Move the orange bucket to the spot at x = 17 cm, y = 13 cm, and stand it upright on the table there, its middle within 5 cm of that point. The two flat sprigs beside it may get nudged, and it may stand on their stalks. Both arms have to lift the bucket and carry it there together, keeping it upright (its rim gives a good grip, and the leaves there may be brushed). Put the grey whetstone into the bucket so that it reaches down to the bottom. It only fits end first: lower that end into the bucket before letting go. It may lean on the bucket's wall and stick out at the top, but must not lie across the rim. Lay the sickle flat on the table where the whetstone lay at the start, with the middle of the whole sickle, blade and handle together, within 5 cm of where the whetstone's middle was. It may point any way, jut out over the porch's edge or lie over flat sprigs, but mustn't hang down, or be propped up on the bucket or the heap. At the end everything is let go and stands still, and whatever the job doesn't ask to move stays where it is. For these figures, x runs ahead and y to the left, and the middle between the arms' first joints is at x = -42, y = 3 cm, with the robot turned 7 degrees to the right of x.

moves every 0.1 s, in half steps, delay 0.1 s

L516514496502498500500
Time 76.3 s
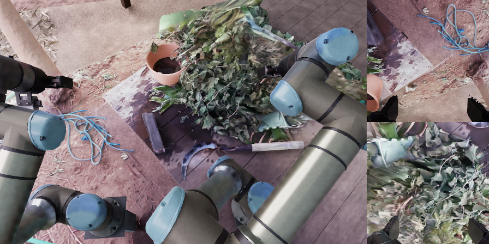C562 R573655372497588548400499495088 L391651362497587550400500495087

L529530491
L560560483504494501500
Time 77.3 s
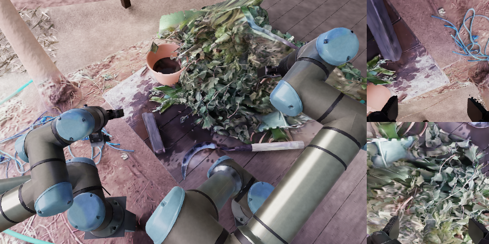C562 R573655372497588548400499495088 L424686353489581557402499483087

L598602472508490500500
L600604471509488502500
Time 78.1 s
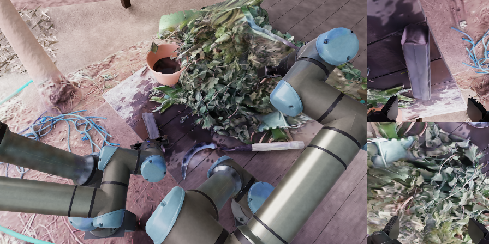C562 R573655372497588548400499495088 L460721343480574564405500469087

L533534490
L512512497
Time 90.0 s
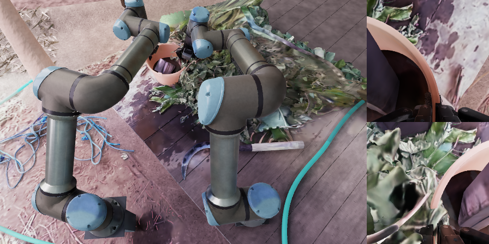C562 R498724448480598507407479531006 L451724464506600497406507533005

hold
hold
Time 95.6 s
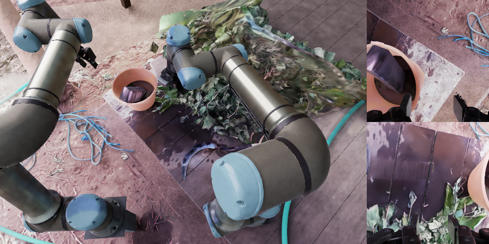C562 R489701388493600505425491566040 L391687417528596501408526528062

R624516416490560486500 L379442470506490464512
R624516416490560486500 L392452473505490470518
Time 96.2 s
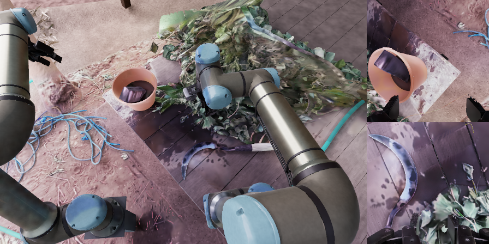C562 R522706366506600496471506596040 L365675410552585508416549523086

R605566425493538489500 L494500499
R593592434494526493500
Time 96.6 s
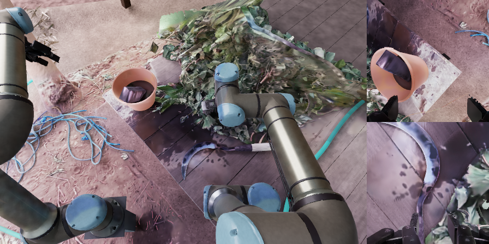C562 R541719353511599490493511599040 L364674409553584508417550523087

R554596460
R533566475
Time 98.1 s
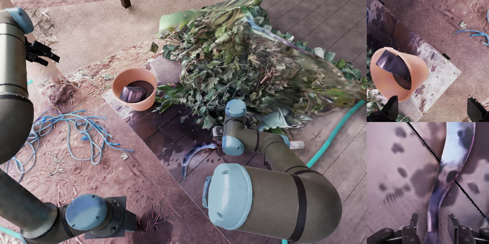C562 R553755344511599490495511599040 L364674409553584508417550523087

R501506498500500500460
R500502500500500500460
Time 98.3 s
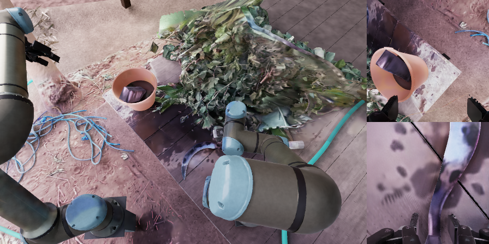C562 R553757343511599490495511599040 L364674409553584508417550523087

R500500500500500500461
R500500500500500500477
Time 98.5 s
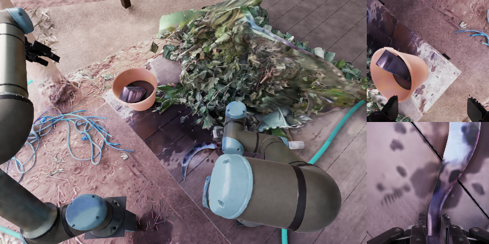C562 R553757343511599490495511599021 L364674409553584508417550523087

R500500500500500500481
R500500500500500500481
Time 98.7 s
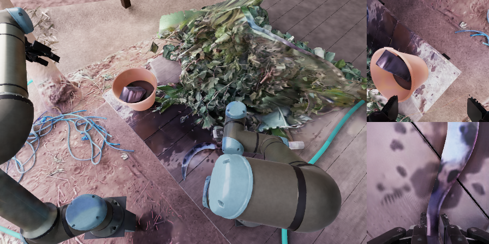C562 R553757343511599490495511599019 L364674409553584508417550523087

R500500500500500500481
hold
R496486501
R490472502
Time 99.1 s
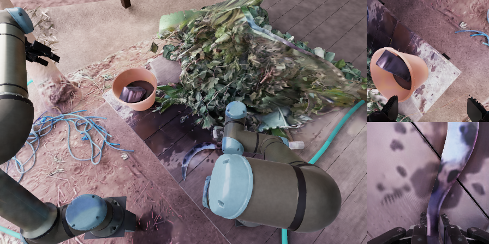C562 R553757343511599490495511599019 L364674409553584508417550523087

R484452504
R483446506
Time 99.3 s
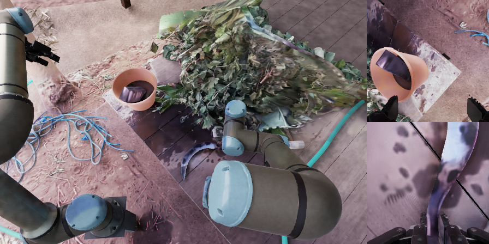C562 R552754343511599489495511599019 L364674409553584508417550523087

R487456505
R491472504
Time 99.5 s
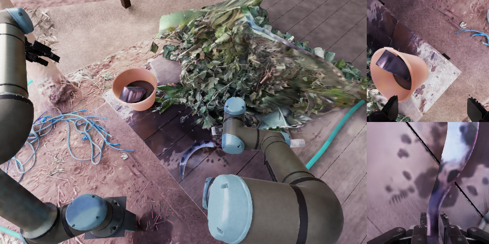C562 R551749344511599489495511599019 L364674409553584508417550523087

R496488501
R499492502
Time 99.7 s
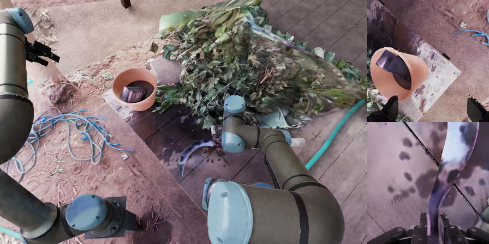C562 R550747344511599489495511599019 L364674409553584508417550523087

hold
hold
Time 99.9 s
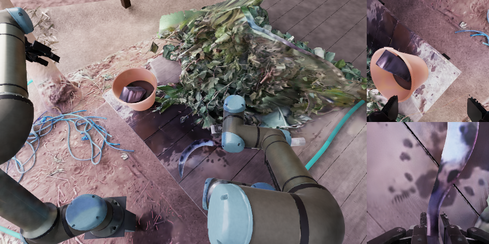C562 R550747344511599490495511599019 L364674409553584508417550523087

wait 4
R481490496
R461482493
R422462486
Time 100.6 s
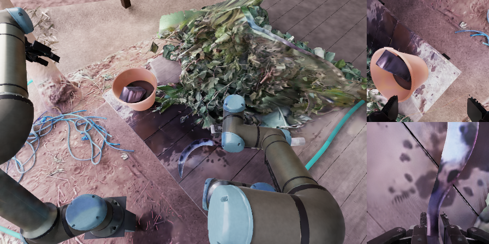C562 R549746344511599490495511599019 L364674409553584508417550523087

R400450479
R377436476
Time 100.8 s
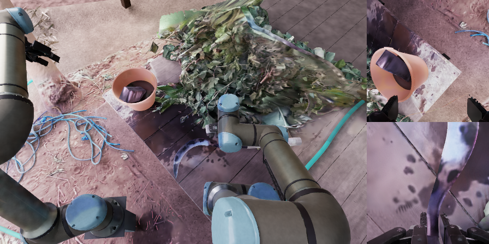C562 R542743342511599490495511599019 L364674409553584508417550523087

R374436473500498500490
R376428475500486500490
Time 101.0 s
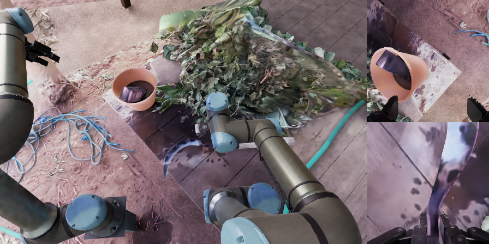C562 R531737340511599490495511599019 L364674409553584508417550523087

R380422474500476500490
R403414481500458500490
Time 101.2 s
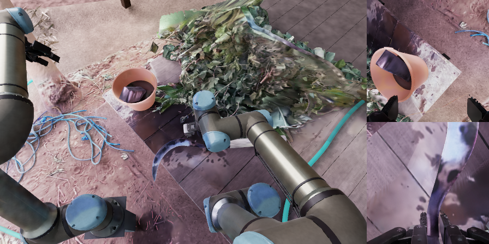C562 R520730338511599490490511599019 L364674409553584508417550523087

R418410485500444500490
R440410490500430500490
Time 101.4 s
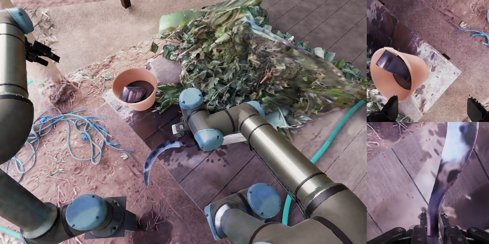C562 R511722336512599492477511597019 L364674409553584508417550523087

R444408491500426500490
R453410491500426500490
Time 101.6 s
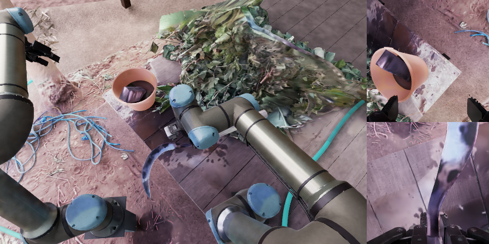C562 R505714335514599495456511589019 L364674409553584508417550523087

R451408491500426500490
R449418494500426500490
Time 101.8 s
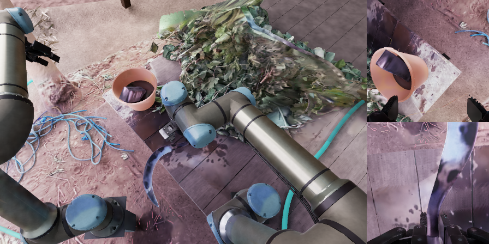C562 R501706334515599498437511577019 L364674409553584508417550523087

R448428496500426500490
R446452499500426500490
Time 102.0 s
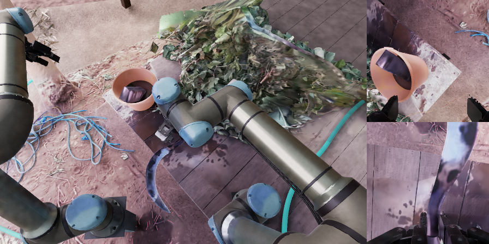C562 R496698334514599502421510560019 L364674409553584508417550523087

R445468501500426500490
R442492506500426500490
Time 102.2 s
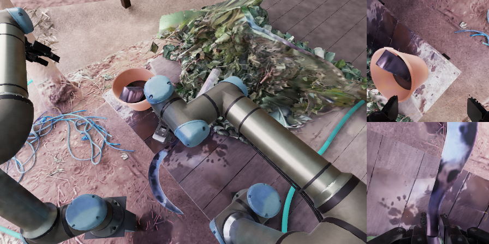C562 R491694334513599505409510540019 L364674409553584508417550523087

R441504510502426500490
R439516511502424500490
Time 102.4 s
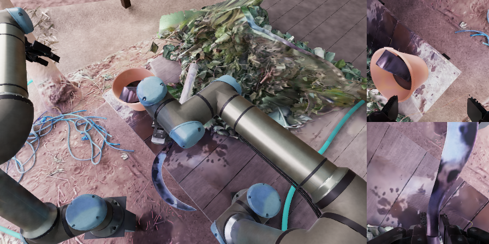C562 R486693334512599508402510518019 L364674409553584508417550523087

R439518511502424500490
R437520511500426498490
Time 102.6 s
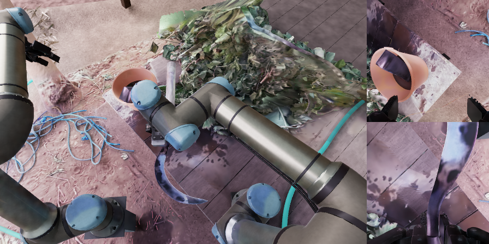C562 R480694335510599511401510494019 L364674409553584508417550523087

R437520511500426498490
R436518509500426500490
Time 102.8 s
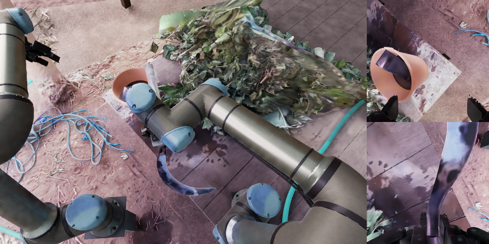C562 R475696336507599513405511472019 L364674409553584508417550523087

R438518509500424500490
R439526511500428500490
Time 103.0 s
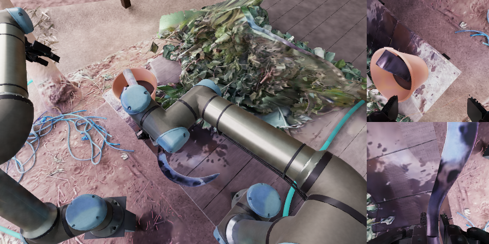C562 R469697337504599514414511450019 L364674409553584508417550523087

R441536512500428500490
R455576519500444500490
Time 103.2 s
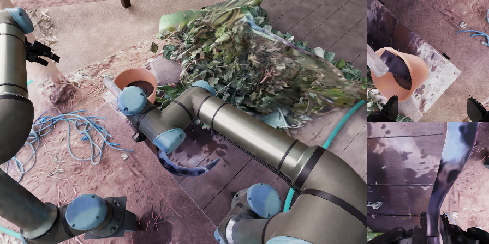C562 R464699338501599515428511432019 L364674409553584508417550523087

R471614524500458500490
R490644527500482498490
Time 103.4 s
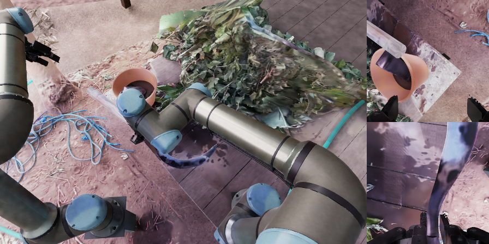C562 R460706340498599515441511420019 L364674409553584508417550523087

R500646527500492500490
R509644535
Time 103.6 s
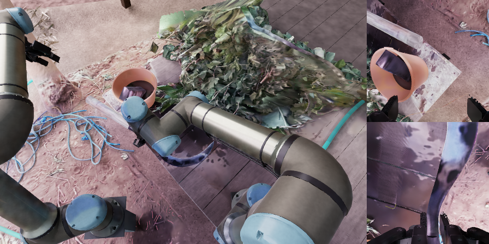C562 R459719343497599515446511417019 L364674409553584508417550523087

R512642542
R513632554
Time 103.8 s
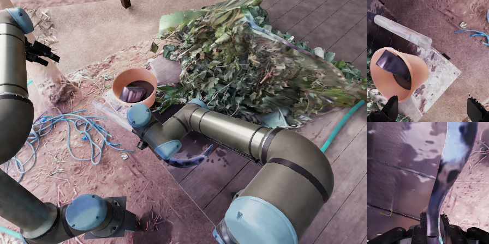C562 R459731346497599515446511417019 L364674409553584508417550523087

R516626558
R514596550
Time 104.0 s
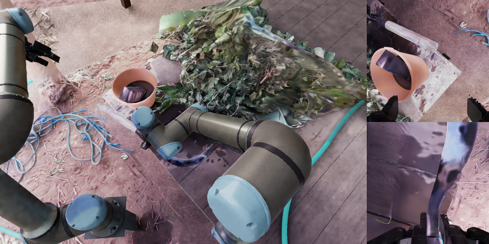C562 R461743351497599515446511417019 L364674409553584508417550523087

R510572535
R506538515
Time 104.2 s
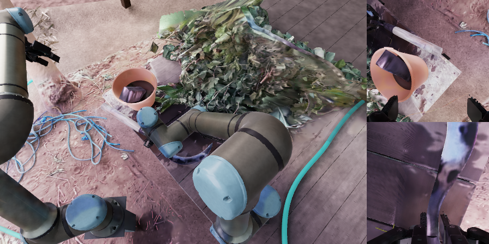C562 R462751356497599515446511417019 L364674409553584508417550523087

R504524507
R502510501
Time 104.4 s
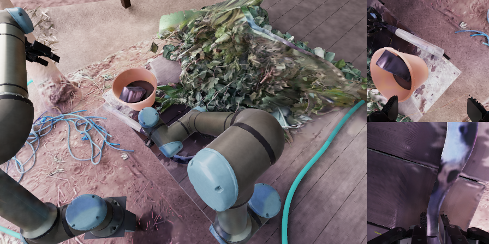C562 R462754357497599515446511417019 L364674409553584508417550523087

R502506500
R502504500
